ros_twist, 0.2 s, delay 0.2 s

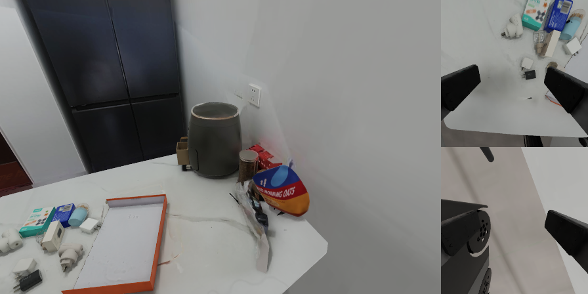R 259 -404 -429, 23 3 -97, 6 -100 -2, 86. L 450 604 199, 15 9 -99, 50 -86 0, 86. Base. Head 0 32. Camera 143 -1 626, 85 0 -52, 0 -100 0

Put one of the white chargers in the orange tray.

right_twist: {linear: {x: 0.000, y: 0.000, z: 0.000}, angular: {x: 0.00, y: 0.00, z: 0.00}}
right_gripper: {position: 0.086}
left_twist: {linear: {x: 0.000, y: 0.000, z: 0.000}, angular: {x: 0.00, y: 0.00, z: 0.00}}
left_gripper: {position: 0.086}
cmd_vel: {linear: {x: 0.047, y: -0.005}, angular: {z: -0.05}}
head: {pan: 0.00, tilt: 0.00}
